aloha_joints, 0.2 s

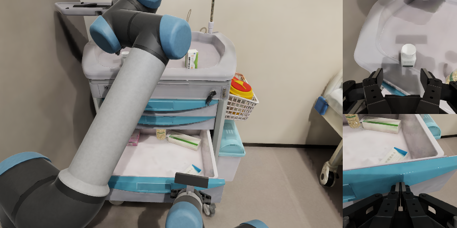R joints -156 -120 137 -151 -115 23, 344 -67 649, 75 -13 -65, -17 -98 0, 1. L joints -215 -74 30 -70 -48 -56, 635 166 1034, 63 37 -68, 50 -86 0, 58. Camera -104 -12 1270, 83 3 -56, 3 -100 0
[-3.759, -1.289, 0.530, -1.229, -0.838, -0.981, 0.68, -2.731, -2.102, 2.386, -2.629, -2.008, 0.406, 0.01]

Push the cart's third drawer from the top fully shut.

[-3.759, -1.289, 0.530, -1.229, -0.838, -0.981, 0.68, -2.760, -2.063, 2.366, -2.659, -1.987, 0.384, 0.00]
